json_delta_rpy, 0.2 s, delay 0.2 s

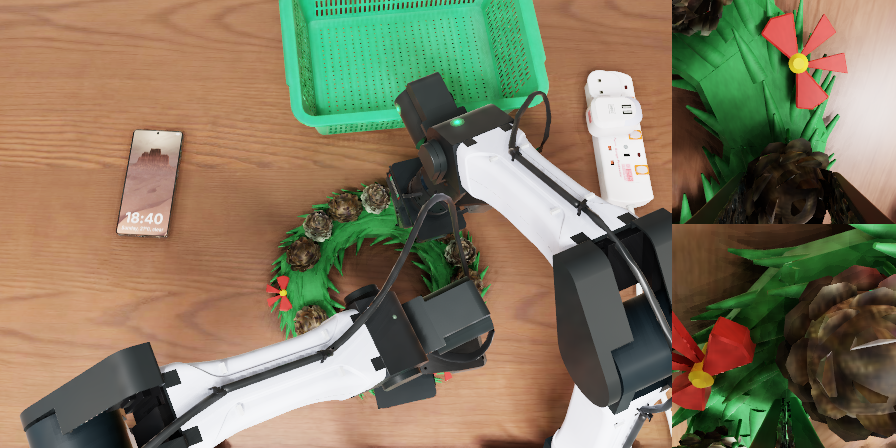R 324 -74 42, -2 21 -98, -94 -33 -5, 0. L 134 -61 73, 2 -18 -98, -98 -20 1, 35. Camera 34 30 899, 32 -1 -95, 0 -100 1

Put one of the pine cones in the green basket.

{"left": {"position": {"x": 19.1, "y": 22.3, "z": 20.5}, "rotation": {"roll": 0.4, "pitch": -1.1, "yaw": -0.2}, "grip": 0.00}}
